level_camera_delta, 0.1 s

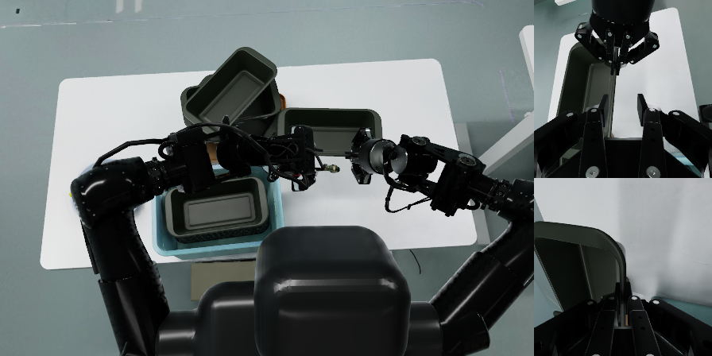R 192 1013 411, -26 89 38, -3 39 -92, 8. L 102 933 367, 60 76 25, 4 28 -96, 38. Camera 1227, -1 94 33, 100 1 0

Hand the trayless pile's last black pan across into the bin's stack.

R488469477500491500492 L500500500500500500499
